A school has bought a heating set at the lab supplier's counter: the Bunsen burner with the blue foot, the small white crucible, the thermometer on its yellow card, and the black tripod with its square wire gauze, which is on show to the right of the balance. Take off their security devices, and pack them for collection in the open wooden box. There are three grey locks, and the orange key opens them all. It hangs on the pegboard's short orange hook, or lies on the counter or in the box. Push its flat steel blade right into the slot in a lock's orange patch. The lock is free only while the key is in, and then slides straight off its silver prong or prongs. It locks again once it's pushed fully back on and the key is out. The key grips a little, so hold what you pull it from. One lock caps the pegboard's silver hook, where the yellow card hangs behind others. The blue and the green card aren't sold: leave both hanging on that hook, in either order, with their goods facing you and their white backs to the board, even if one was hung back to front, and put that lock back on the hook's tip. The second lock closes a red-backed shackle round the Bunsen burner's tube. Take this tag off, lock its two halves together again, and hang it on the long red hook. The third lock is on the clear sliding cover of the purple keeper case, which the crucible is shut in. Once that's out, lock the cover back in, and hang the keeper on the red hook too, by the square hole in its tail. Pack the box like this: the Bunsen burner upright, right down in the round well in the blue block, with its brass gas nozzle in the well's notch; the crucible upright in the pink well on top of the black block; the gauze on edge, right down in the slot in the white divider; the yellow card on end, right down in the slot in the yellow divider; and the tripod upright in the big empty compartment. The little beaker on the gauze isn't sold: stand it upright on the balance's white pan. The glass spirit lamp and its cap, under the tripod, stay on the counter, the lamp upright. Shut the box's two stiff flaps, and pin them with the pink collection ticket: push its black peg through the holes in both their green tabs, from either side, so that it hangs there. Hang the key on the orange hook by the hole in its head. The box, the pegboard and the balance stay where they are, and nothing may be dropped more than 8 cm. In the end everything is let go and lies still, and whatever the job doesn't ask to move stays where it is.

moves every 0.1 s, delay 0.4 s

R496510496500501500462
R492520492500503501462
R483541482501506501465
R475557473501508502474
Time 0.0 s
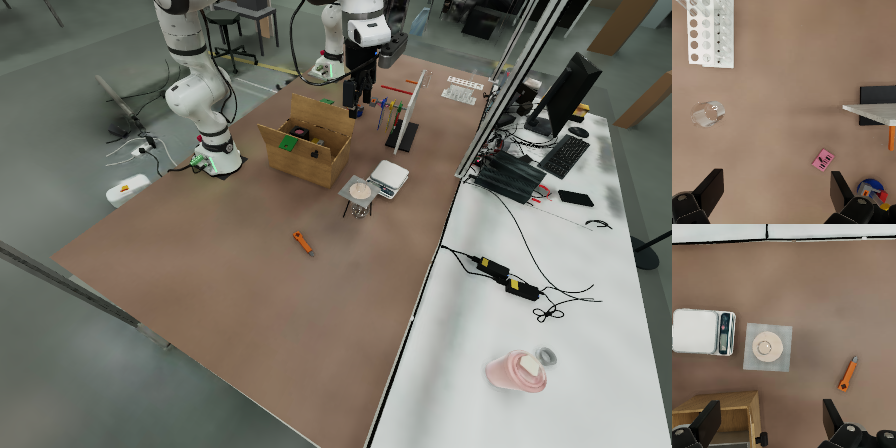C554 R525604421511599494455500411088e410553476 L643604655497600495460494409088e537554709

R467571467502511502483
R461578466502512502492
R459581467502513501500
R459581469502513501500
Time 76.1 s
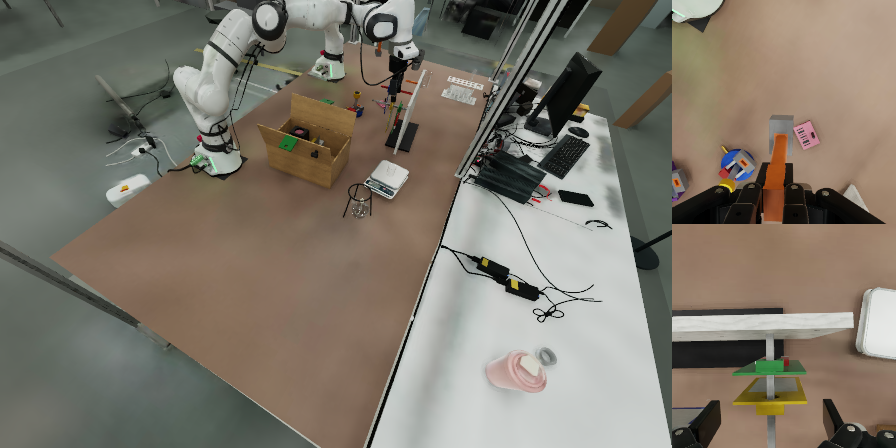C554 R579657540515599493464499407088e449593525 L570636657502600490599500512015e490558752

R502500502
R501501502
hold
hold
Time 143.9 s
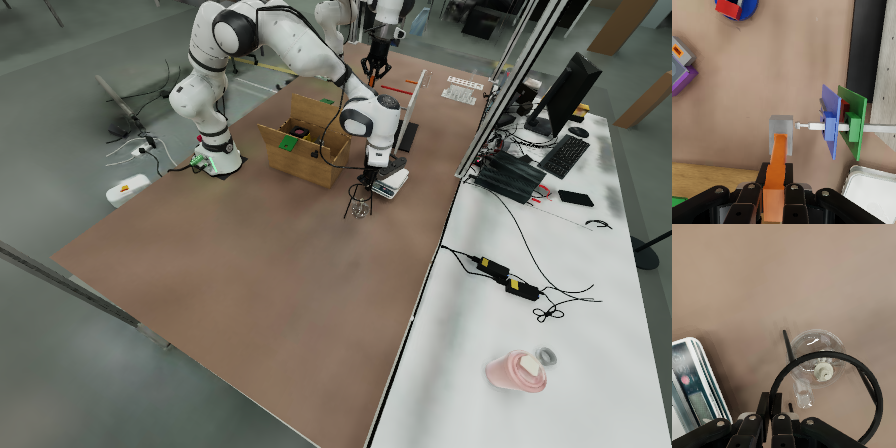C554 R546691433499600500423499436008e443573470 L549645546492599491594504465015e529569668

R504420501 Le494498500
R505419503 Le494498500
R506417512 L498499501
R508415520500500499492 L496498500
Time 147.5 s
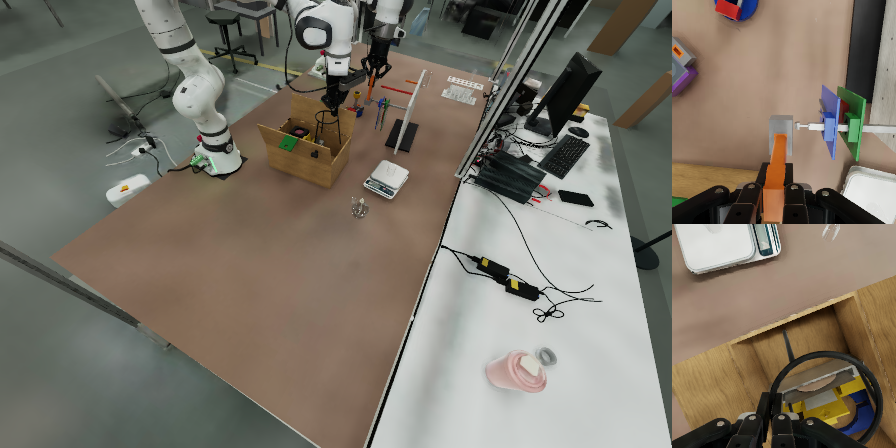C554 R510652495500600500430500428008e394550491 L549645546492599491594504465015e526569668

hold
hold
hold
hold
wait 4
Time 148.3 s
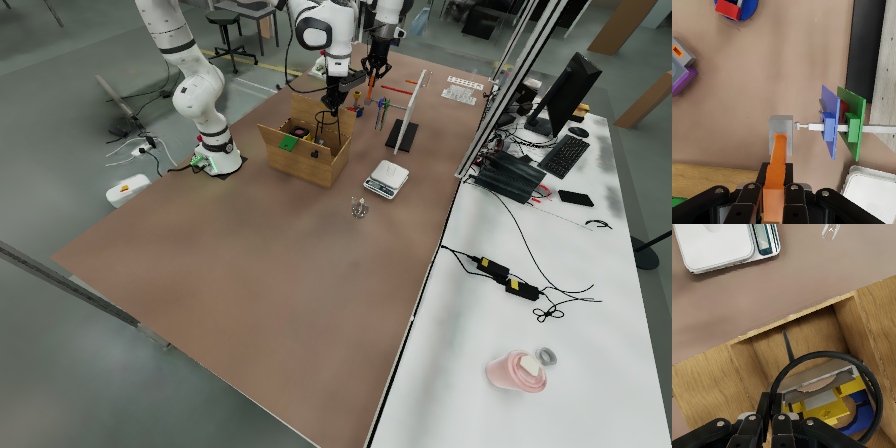C554 R509653495500600500430500428008e394550490 L549645546492599491594504465015e526569668

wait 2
R500500499501503500492
R500501498502506499492 L501500500
R500501498502508499492
R500502499503508498492
R500502499502506498492 L502500500
R500502499501505498492 L502500499
R499502499501503499492 L503500499
R499502499501503499492 L503500499
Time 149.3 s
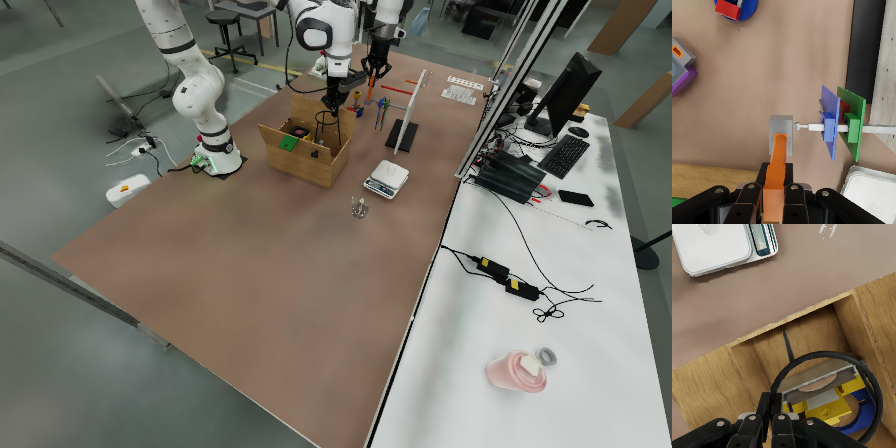C554 R510652495500600501428501431008e394550490 L549645546492599491594504465015e526569668

R499502499 L502500498
R499502499 L502500498
R498502498 L501500498
R498501499 L501500498
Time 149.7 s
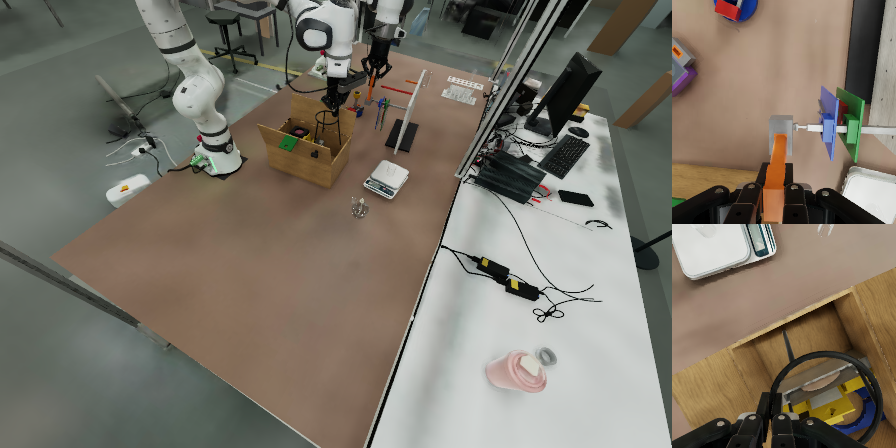C554 R510652495501600502426502433008e394550490 L550645546492599491594504465015e526569668

R498500500 L501500498
R498499501 L501500498
R498498501 L502500498
R498498501 L503500497
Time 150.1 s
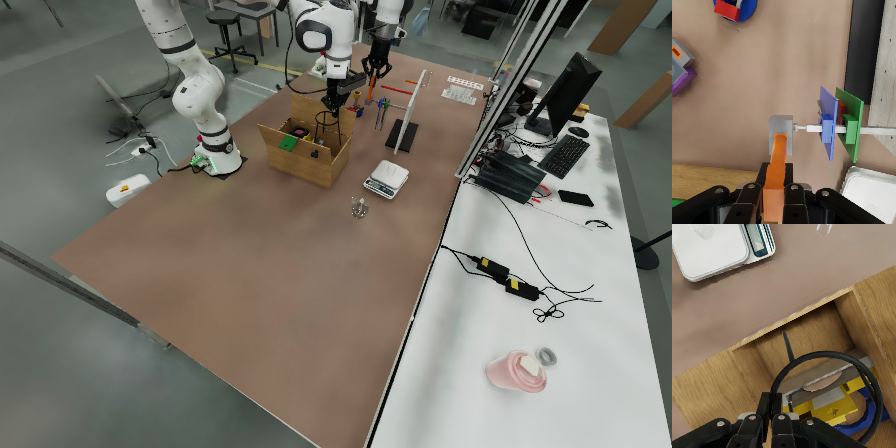C554 R510653495501600503424503435008e394550490 L550645546492599491594504465015e526569668

R498498500 L504500497
R498498500 L504500497
L503500497
L502500498
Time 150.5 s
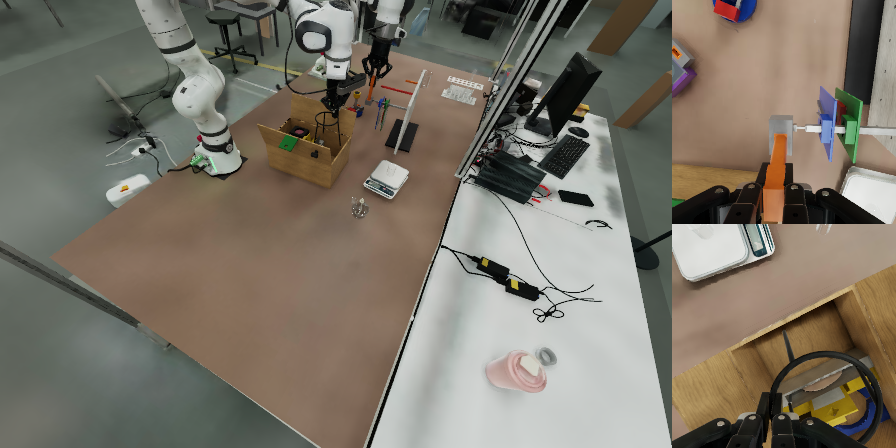C554 R510653495501600503424503435008e394550490 L550645546492599491594504465015e526569668

hold
hold
hold
hold
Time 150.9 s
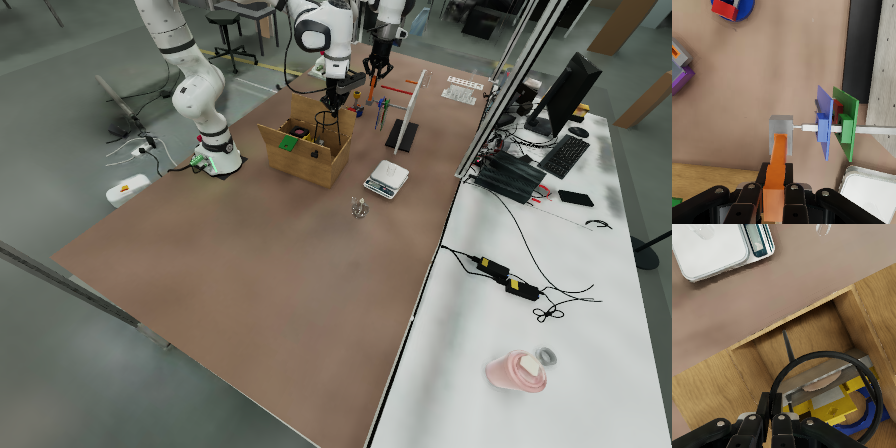C554 R510653495502600503424503435008e393550490 L551645546492599490594504465015e526570667

hold
hold
hold
hold
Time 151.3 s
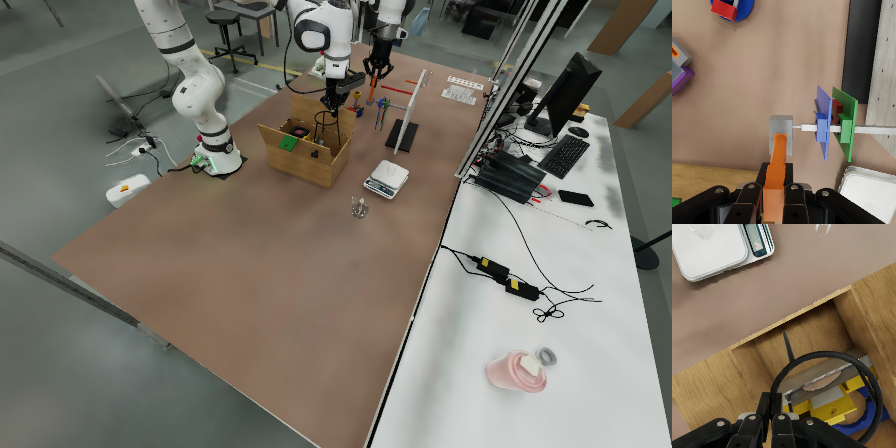C554 R510653495502600503424503435008e393550490 L551645546492599491594504465015e526570667

R501507500 L501500500499502499490
R501513500 L501500500499504498490
R501518500 L501500500498506497490
R503522500 L502500500498508496490
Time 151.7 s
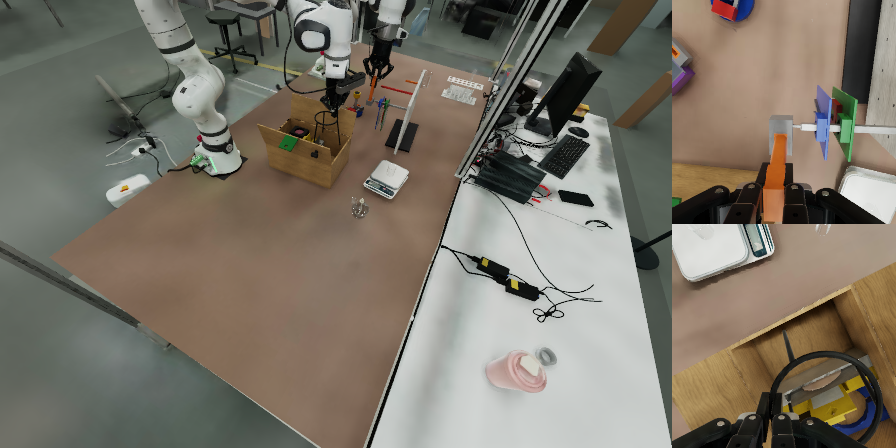C554 R510653495502600503424503435008e393550490 L551645546492599491594504465015e527570667

R504524501 L503500500497508495490
R505524501 L504500499497507495490
R505524501 L506500499497505496490
R505524500 L508500498497503496490
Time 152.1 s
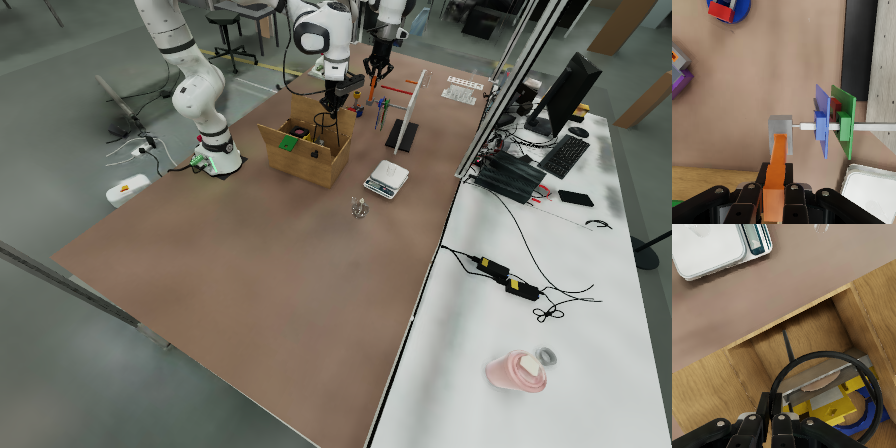C554 R509655494501600503424503435008e394550490 L551645546492599491592504461015e527570667

R505523500 L510500497497502497490
R505523500 L511500497497501497490
R505523500 L512501496498500497490
R505524500 L512501496498500498490
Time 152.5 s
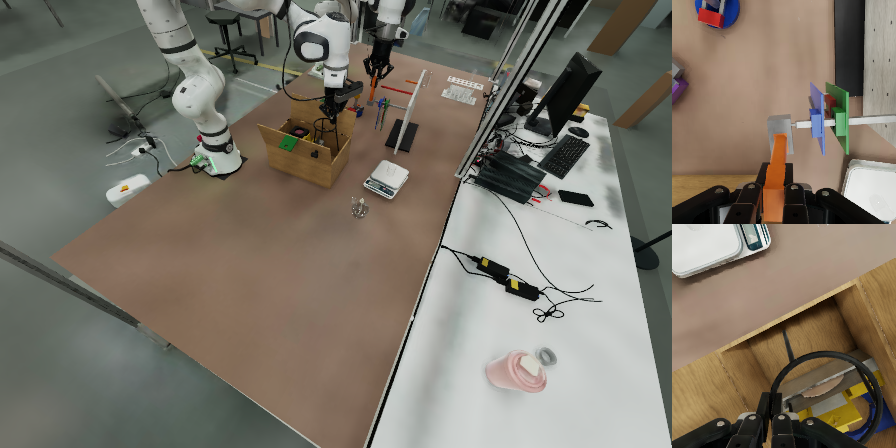C554 R509661495501600503424503435008e396550490 L552645545493599491589502455015e527570667

R504524500 L510501496
R504524500 L509501497
R504524500 L507501497
R505523500 L506501498
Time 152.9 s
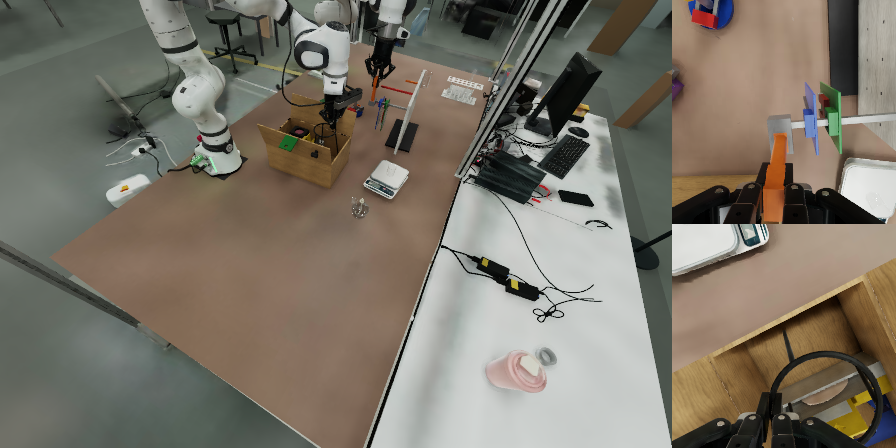C554 R509667494501600503424503435008e398550490 L554645545494599490589501454015e527570667

R505523500 L505501498
R505524500 L505501498
R504524500 L504501498
R504524500 L504501498
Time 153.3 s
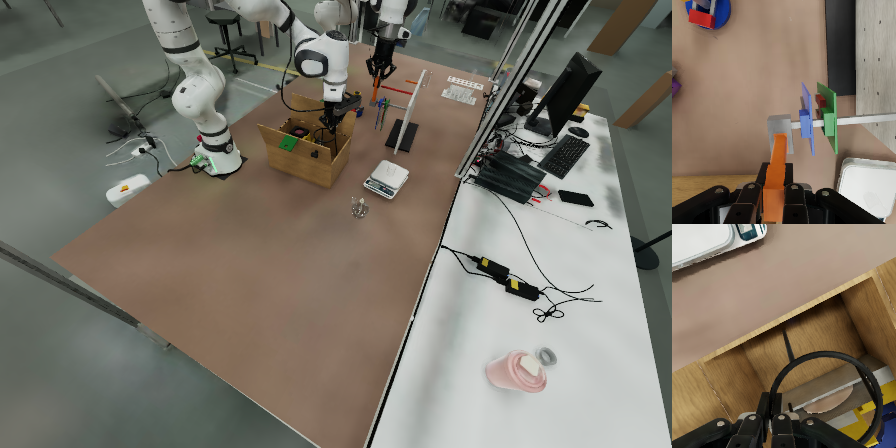C554 R509673495501600503424503435008e401551490 L555645545494599489589500454015e527571667

R504524499 L504501498
R504524499 L504501498
R504524499 L504501498
R504523498 L504501499
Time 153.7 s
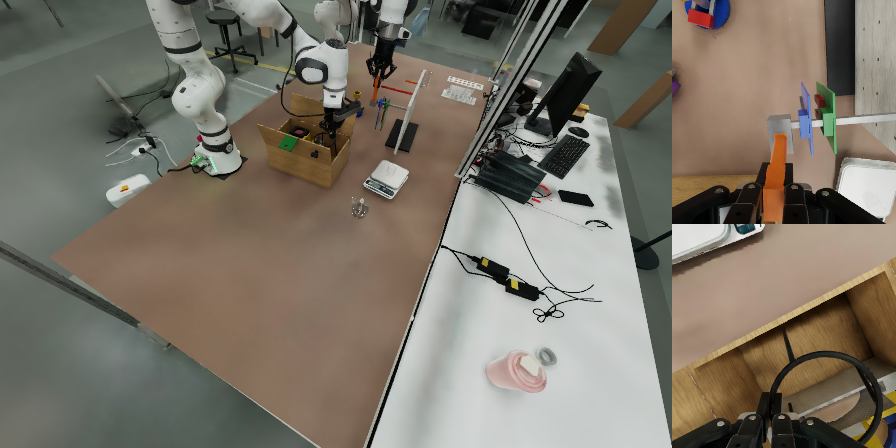C554 R509679495501600504424504435008e405551489 L555645545494599489589500454015e527571667

R504521498 L504501499
R504518498 L504501499
R504513498 L503501500
R503509498497498500492 L503501500
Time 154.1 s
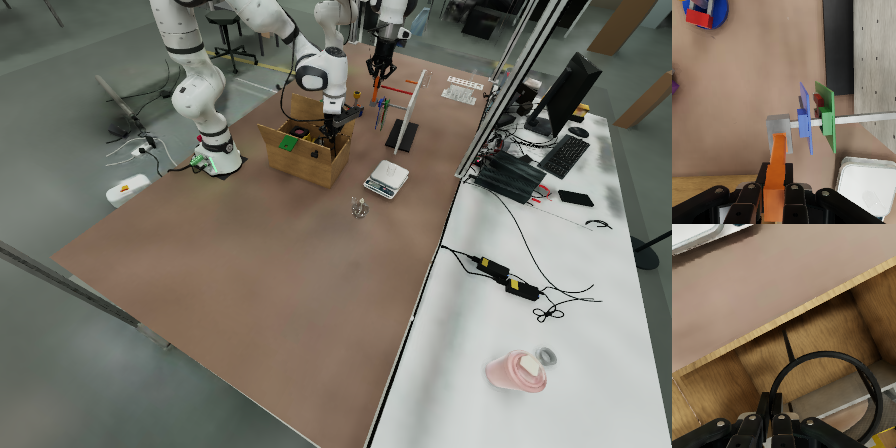C554 R509684495502600504424504436008e408552489 L555645544495599489589500454015e527571666

R503506497497498500492 L503501500
R503505497497498500492 L503500500
R503504497 L503500500
R503504497 L503500500
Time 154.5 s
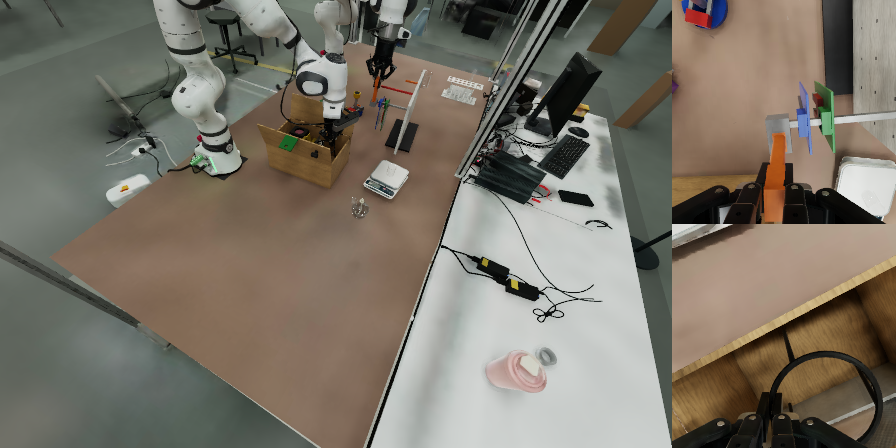C554 R509688495501600505424504436008e411553488 L555645544495599489589499454015e527571666

R503504498 L503500500
R503504499 L503500500
R503502500 L503500500
R503502500 L503500500
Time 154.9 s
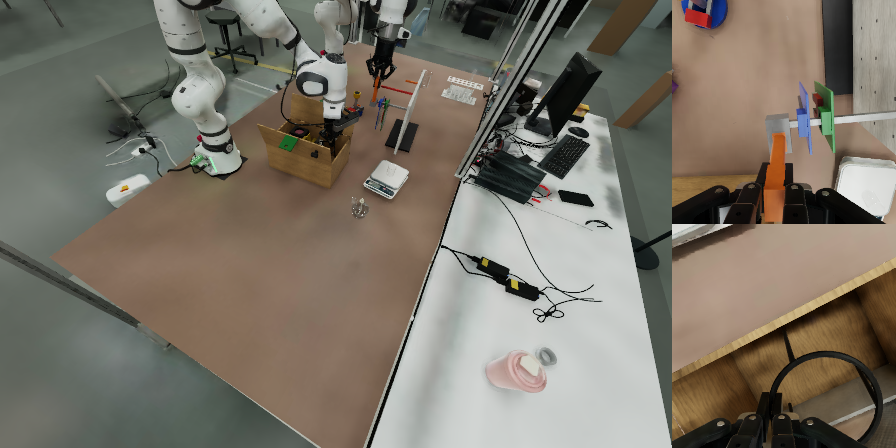C554 R509689495501600504424503435008e412553488 L555645544495599489589499454015e527571666

R503501499 L503500500
R502501499 L503500500
R502501499 L503500500
L503500500
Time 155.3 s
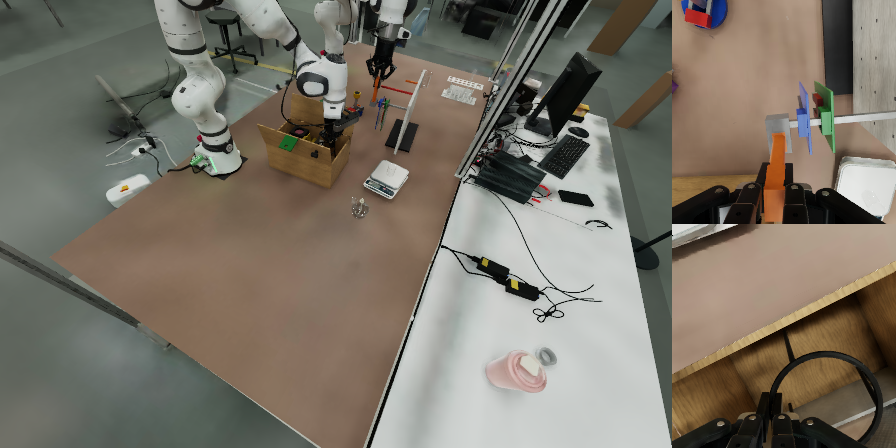C554 R509689495501600502424502434008e412553488 L555645544495599489589499454015e527571666

L503500500
L503500500499496499490
L502500500499493498490
L502500500499491498490
L501499500499490498490
L501499500499492498490
L501499500499495498490
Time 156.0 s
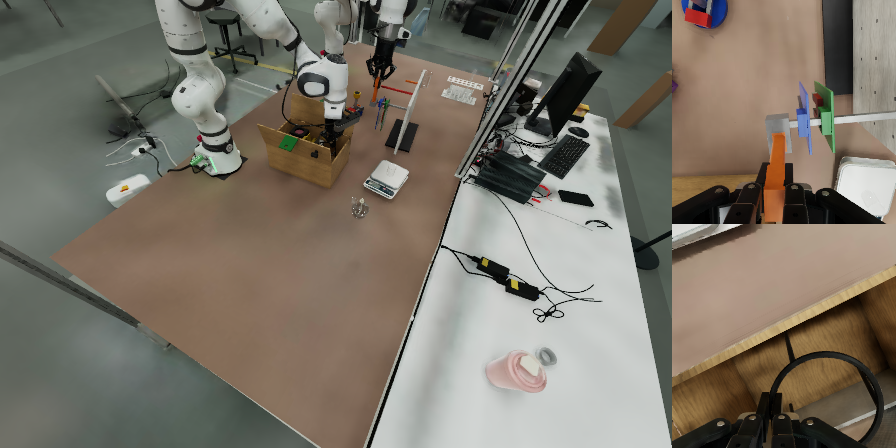C554 R510690495501600502425502434008e413553488 L555645544495599489589499455015e527571667

L501499500499497499490
hold
L501496500
L501493500
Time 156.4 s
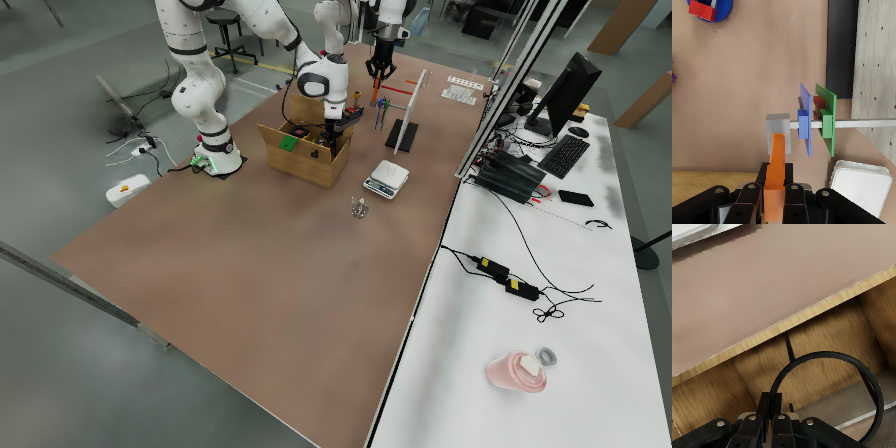C554 R510690495501600502425502434008e413553488 L555645544497599488592498461015e527570667

L501491500
L501488500
L501486500
L501484500
L501485500
L501485500
L501486500
L501486500
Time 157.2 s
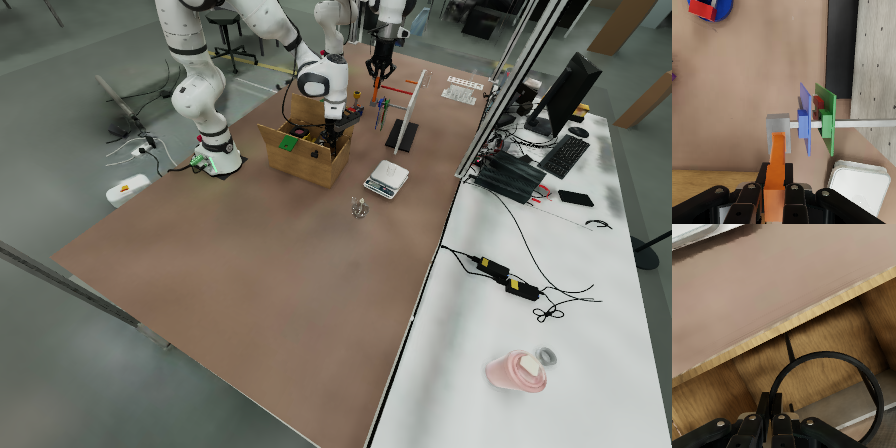C554 R510690495501600502425502434008e413553488 L555645544497599488592498461015e527570667

L501486500
L501486500
L501487500
L500492501
L500498502
L501503504
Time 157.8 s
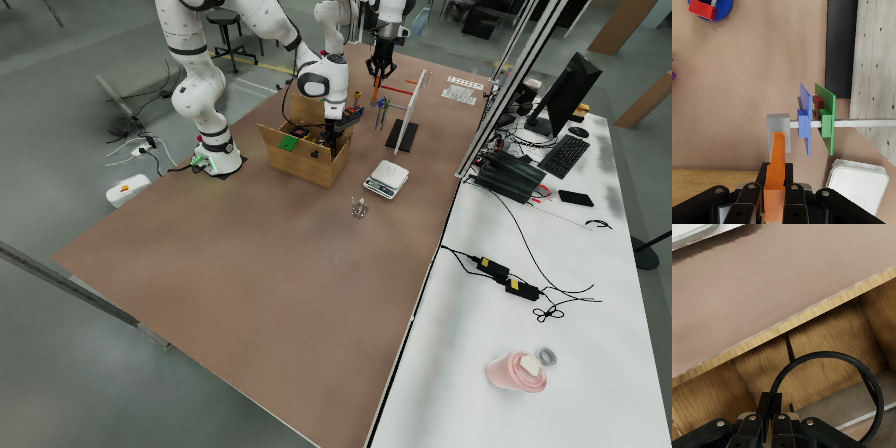C554 R510690495501600502425502434008e413553488 L555644544497599487592498462015e527570667

L498506504
L492508504503500502490
L488508503503501502490
L489507502
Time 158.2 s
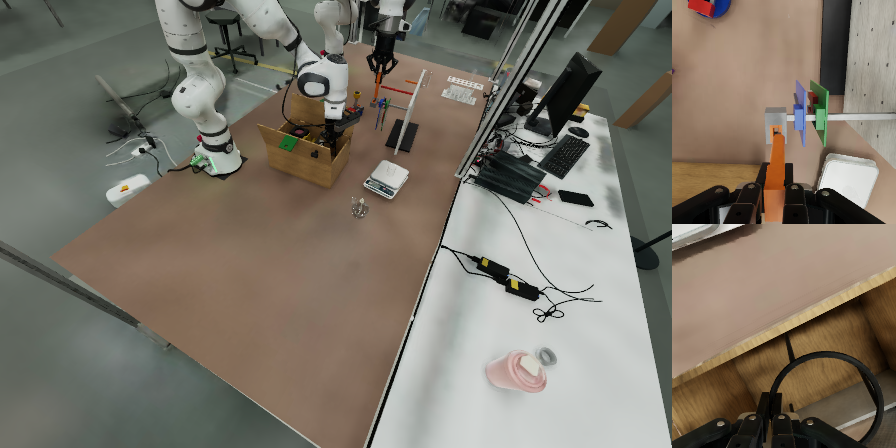C554 R510690495501600502425502434008e413553488 L557639543499599485593495464015e526569668

L492505501
L494505501
L497505501
L498504501
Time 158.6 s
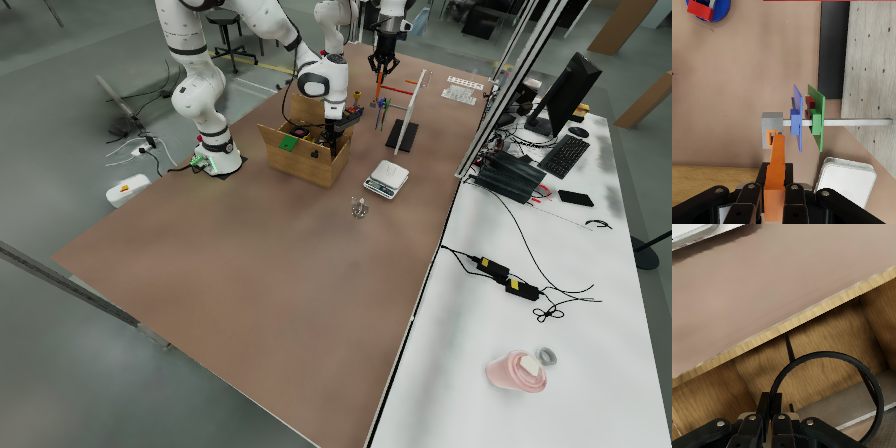C554 R510690495501600502425502434008e413553488 L557640544499599487593496464015e526569668

L499504501
L499504501
L499504501
R499501500500500500518 L499499501
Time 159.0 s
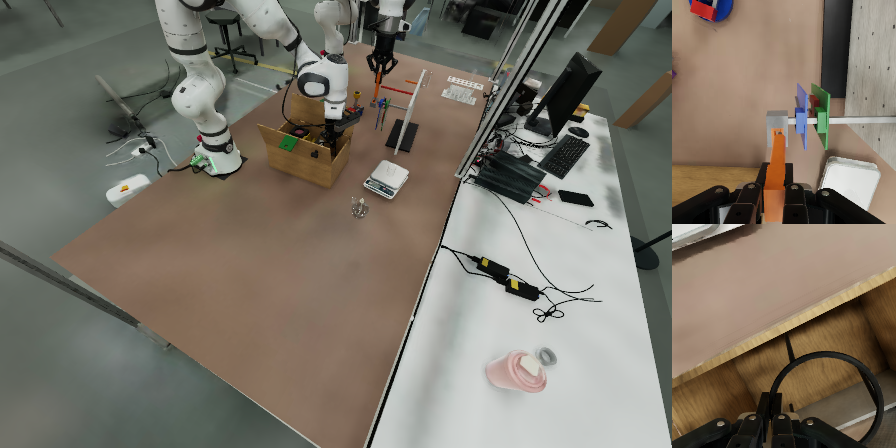C554 R510690495501600502425502434008e413553488 L556640544499599487593496463015e526569668

R499501500500500500518 L499494501
R499501500500500500518 L499486502
R500499501500500500509 L500477500499501500490
R500485503 L501476506499507499490
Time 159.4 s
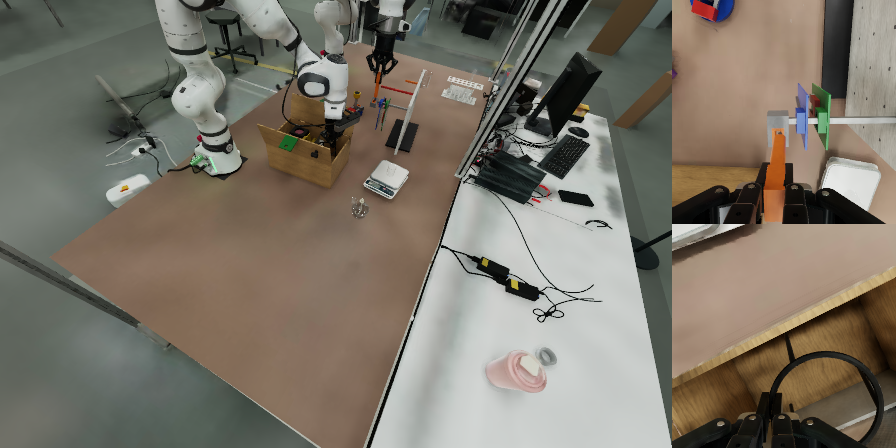C554 R510690495501600502425502434008e413553488 L556640544499599487593497463015e526570667

R500473504 L500477510499514499490
R499460503500499499540 L501481522499526497490
R497449503500499500540 L503483533500536496490
R504440499501496498540 L504485540500540496490
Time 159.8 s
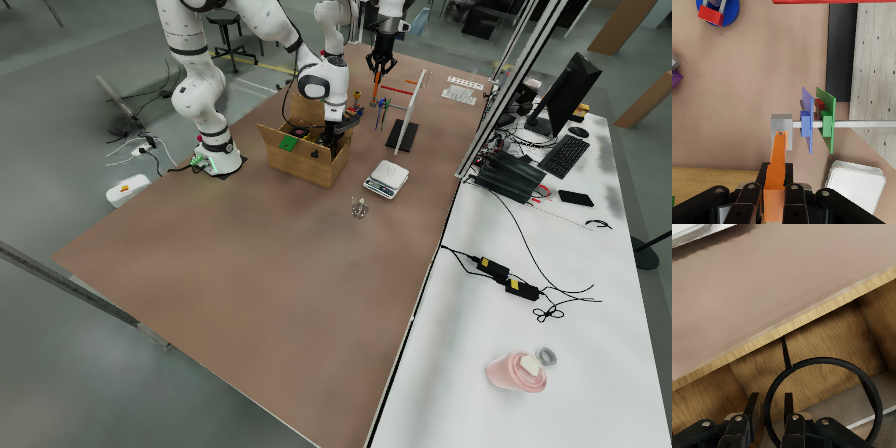C554 R510691494501600502424502435026e414554488 L555639545498599490593498463015e526570667

R511435496502494497540 L504487544500540496490
R522429492503491495540 L503489541500534496490
R531424489504488494533 L503490536499529496490
R534427495504487493525 L502492535499529496490
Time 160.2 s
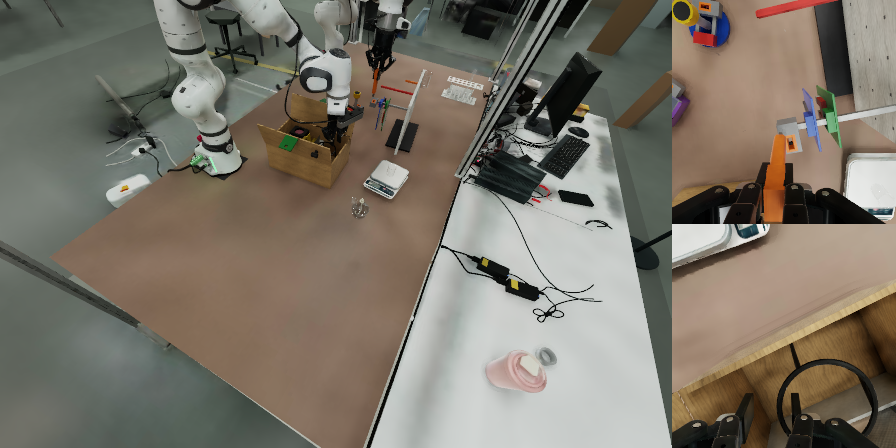C554 R513683493502600501425503434041e411553488 L554638549496600492581499442015e526568669

R533432502504486493516 L502493535499530496490
R528444519504485493508 L503496542499538496490
R523454532504483492500 L504498549499546496490
R518467553503481491500 L504499553499549497490
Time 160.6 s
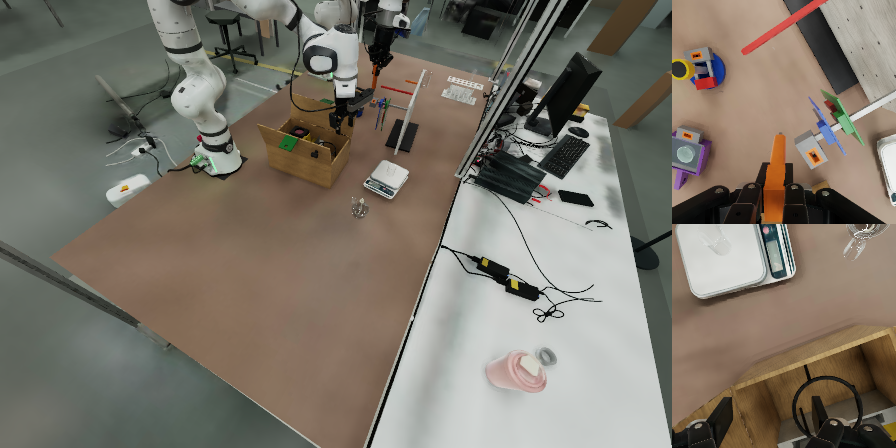C554 R522663489509600502432508427076e405551488 L554638558494600496558500418015e526563676

R514476570503480489500 L504500553498548497490
R511485588502478487500 L504500547497542498490
R509491597502477485500 L503500540497537498490
R506496601501476485500 L503499533496531498490
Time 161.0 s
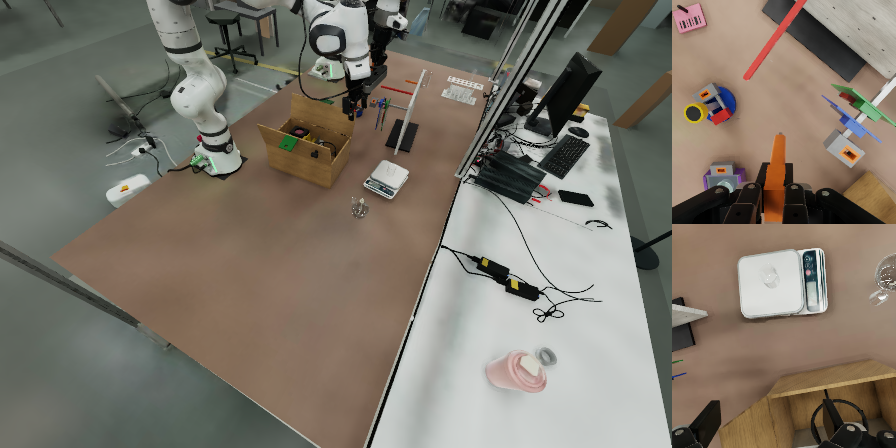C554 R534647490518598505445514418088e405551488 L553640568493600501523503403015e524559682

R504500600501476484500 L503499527495527498490
R504501596500477484500 L504501529495530499490
R505502592499479484500 L504503533496534500490
R502508582497481485500 L504503533496533500490
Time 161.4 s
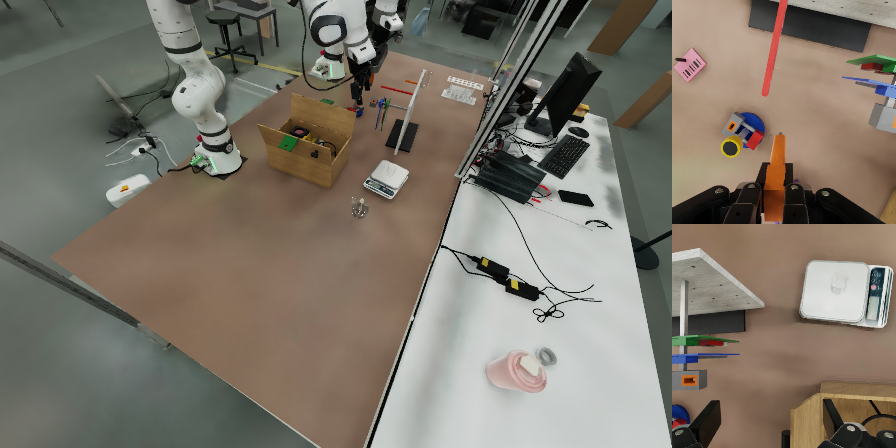C554 R540642514530595510467520408088e405551491 L553642581493600506482505402015e522555690

R500513574496483486500 L504502530495531500490
R493527565496486488500 L504501527495528500490
R487539559497489490500 L504501526495527500490
R479554558498490490500 L504506531495533501490
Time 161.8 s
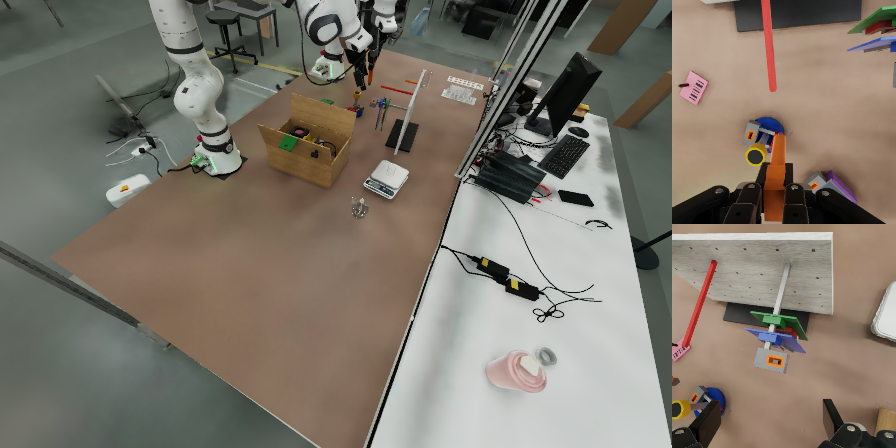C554 R543642543542589517494522403088e407552494 L552646589493599510454505411015e520553695

R476558555498491491500 L504510537495539502490
R478548543500494493500 L505506530495530501490
R479545540500495494500 L506506530495529501490
R484531531501496495500 L506500519494520500490
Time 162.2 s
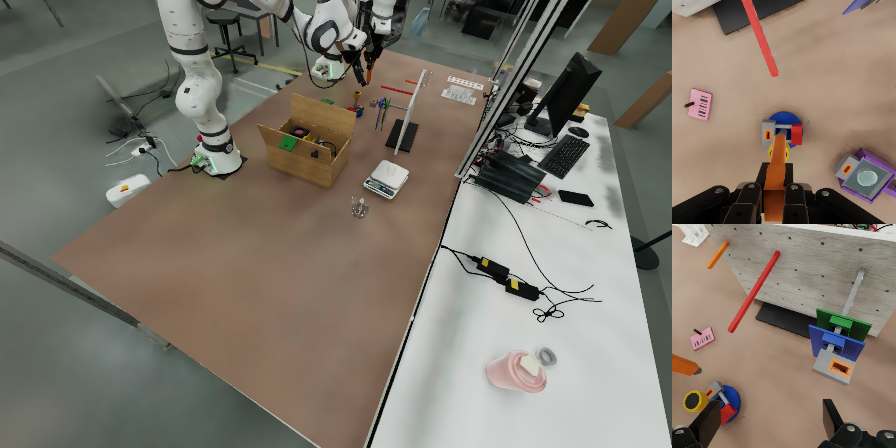C554 R543649562551584520513515402088e414554497 L552649597493599513430504428015e519552700

R485530535500496494500 L506503522494523501490
R489524532501497495500 L506500515494517500490
R488529538501496494500e509516538 L506505516495517500490
R490526535501497495500e507516536 L506501511495512499490
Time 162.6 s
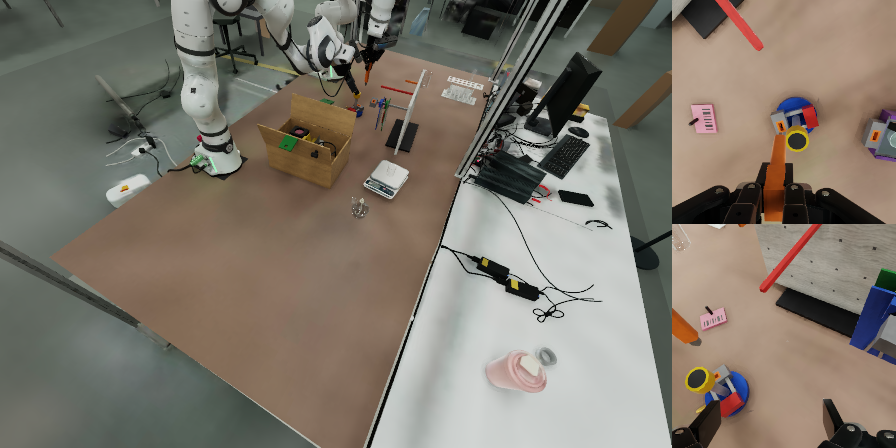C554 R537666574555580522523510403088e423559501 L551654605492598516412501452015e517550704

R488533541500496494500 L506506512495514499490
R491527538501496495500 L507502509494510499490
R490532542501495494500 L507505507494508498490
R491537544500495493500 L508507505494506498490
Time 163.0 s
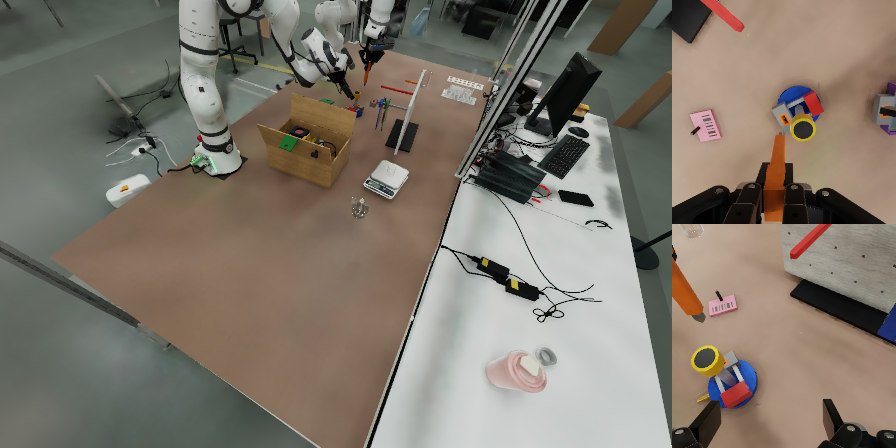C554 R532677581559578523529506405088e426562508 L551657610492598517405498468015e516550706

R496539541501496493500 L507503503495504498490
R499540540502497494500 L507499502495503498490
R504532531503499497500 L508495500495503498490
R507523523503500499500 L508494499495503497490
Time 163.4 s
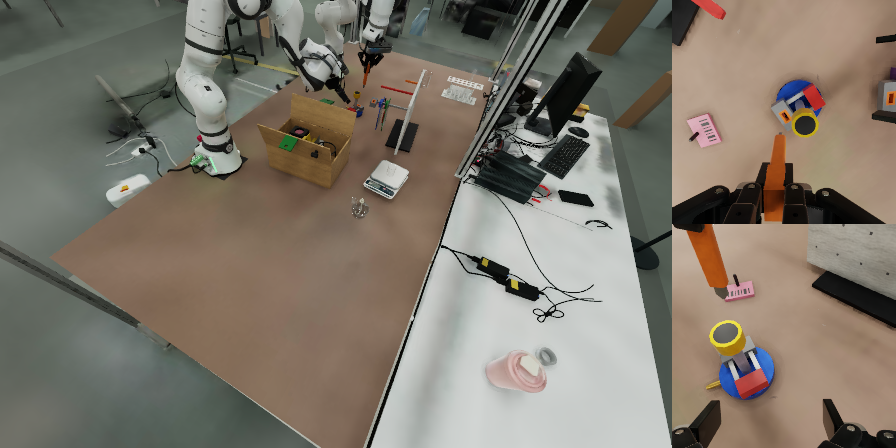C554 R528687590561575525536501407088e429568518 L551661612492598518403496475015e516550707

R506511516503501500500 L508493499495502497490
R504501512503501500500 L508493499495502498490
R501496510504501500500 L506493500495502498490
R498493508504501500500 L503494502497501499490
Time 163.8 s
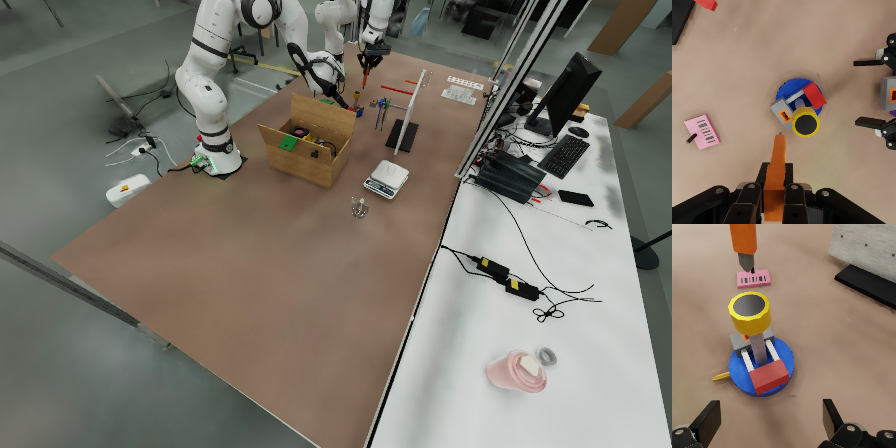C554 R528700598564572526540497408088e434575524 L551663613492598518403496477015e516550707

R497494507503501500500 L500496502
R496495507503501500500 L498499501
R496495506
R497496504 L499502499
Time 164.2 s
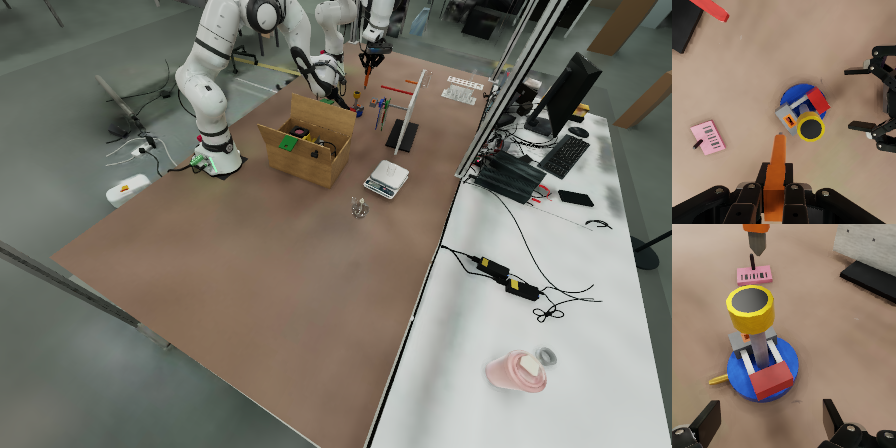C554 R530703600565572526540497408088e436579526 L553662612494599514402497478015e515550708

R498496501 L500502499
R499497499 L501501499
R500497498 L501501498
R500497498 L501501498
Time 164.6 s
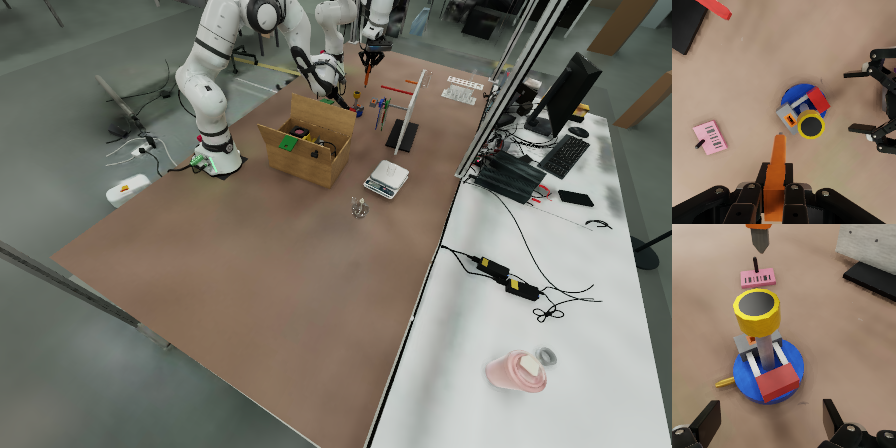C554 R529702601565571527540499408088e436579526 L553661613494599513402497479015e514549710

R499497498 L500501498
R498498498 L500501498
R498499498 L500501498
R498500498 L500501498
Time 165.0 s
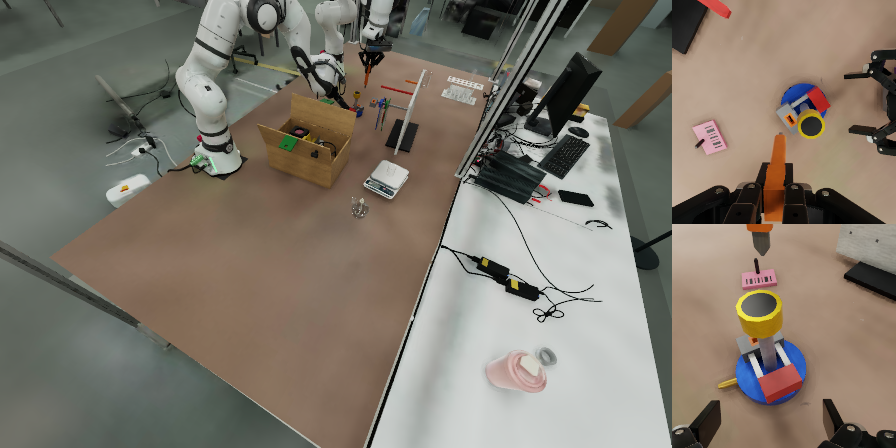C554 R529702602565571528539500408088e436579526 L553661613494599513402497479015e514549710

R497501498 L500500498
R498501498 L501499498
R498501499 L501499498
L501499498
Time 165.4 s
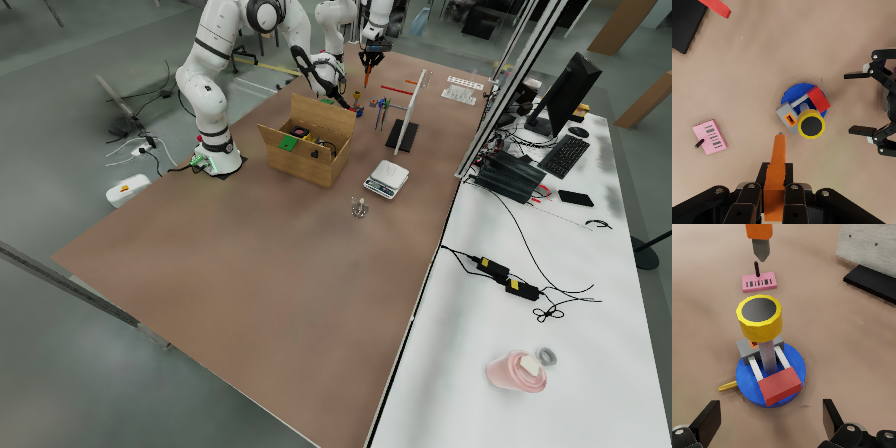C554 R530701602565571528539500408088e436578526 L553661613494599513402497479015e514549710

hold
hold
hold
hold
